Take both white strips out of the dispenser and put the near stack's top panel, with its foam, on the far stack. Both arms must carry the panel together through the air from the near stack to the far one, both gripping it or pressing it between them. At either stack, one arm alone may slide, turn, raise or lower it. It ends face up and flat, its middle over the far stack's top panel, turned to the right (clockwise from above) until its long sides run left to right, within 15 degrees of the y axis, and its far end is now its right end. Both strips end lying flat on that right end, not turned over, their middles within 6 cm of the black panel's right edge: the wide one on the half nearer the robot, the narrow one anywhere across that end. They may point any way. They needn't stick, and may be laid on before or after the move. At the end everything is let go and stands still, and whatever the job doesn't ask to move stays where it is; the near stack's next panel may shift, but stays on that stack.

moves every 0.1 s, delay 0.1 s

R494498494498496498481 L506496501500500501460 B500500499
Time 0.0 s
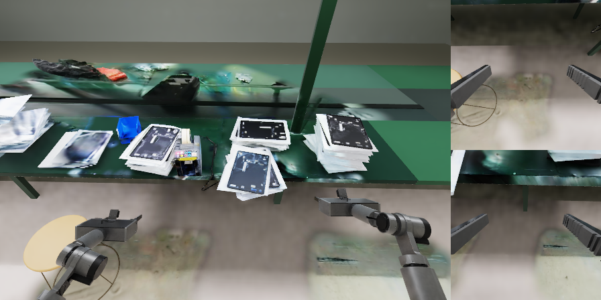C542 R604678377503568573600499497093e605636250 L407689367502566575600501496093e398638238 E500541

R485497487496492497482 L512491503500501501460
R473492477494484495490 L523483506500505506460
R463488467491477492500 L532475508500508512460
R459486462490475491500 L536472509500513520460
R456488459489473490500 L539470511500518526472
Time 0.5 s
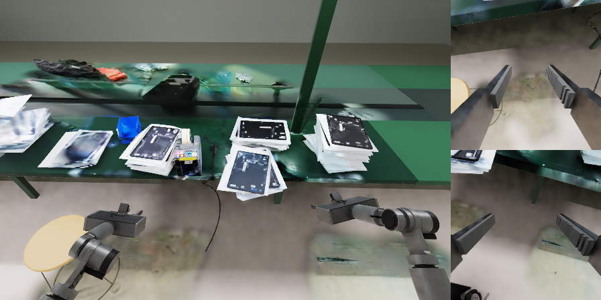C542 R592674367492576564596490525076e609635251 L417681369500567574598515487036e402639243 E500541

R458488462490474490500 L537470510500520528486
R461489465490477491500 L534472510500521529495
R462490466490477492500 L532474510500521530500
R460490467491476492500 L533473510500520530500
R457491465491475491500 L535470510500520530500
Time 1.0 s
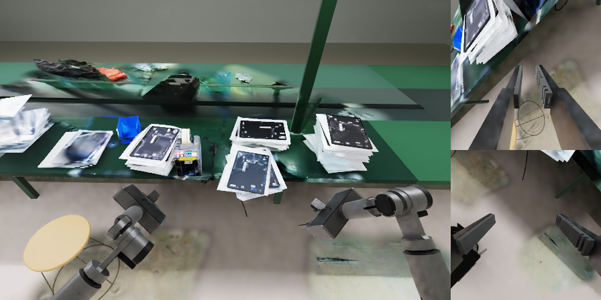C542 R571668348482589541571484568076e610632261 L436666373493565576564561454016e406636258 E500541

R454492462490474490500 L538468511500521530500
R451492460489472489500 L541468514500518525500
R450493459488471489500 L542468516500515521500
R452494463489473490500 L535479523501509512500
R454496465490475491500 L527489530501503504500
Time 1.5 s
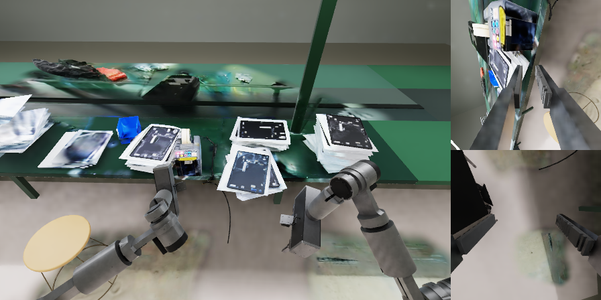C542 R546664328486598513526491596076e597627277 L456651380488560579512580441016e414629276 E500541

R467497474493482494500 L514501523e519491511
R479497484496489497500 L503507516e509497502
R489499492498494498500 L502503508
R496500496 L502501502
R499500498 L502499500
